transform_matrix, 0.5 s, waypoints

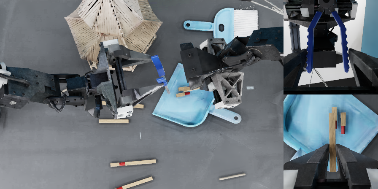R 62 -142 77, -7 33 -94, 98 19 -1, 7. L 51 -24 193, 23 -96 -14, 97 23 -1, 52. Camera -171 -8 809, 27 1 -96, 2 -100 -1
right matrix: -0.178 0.981 -0.071 0.062 0.924 0.192 0.330 -0.142 0.338 -0.007 -0.941 0.077; gripper: 0.007
left matrix: -0.043 0.972 0.230 0.051 0.136 0.234 -0.963 -0.024 -0.990 -0.010 -0.143 0.193; gripper: 0.052

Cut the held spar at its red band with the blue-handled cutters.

right matrix: -0.107 0.993 -0.038 -0.006 0.925 0.114 0.362 0.005 0.364 0.004 -0.931 0.075; gripper: 0.000
left matrix: -0.025 0.956 0.291 0.003 0.158 0.291 -0.944 0.132 -0.987 0.023 -0.158 0.196; gripper: 0.049
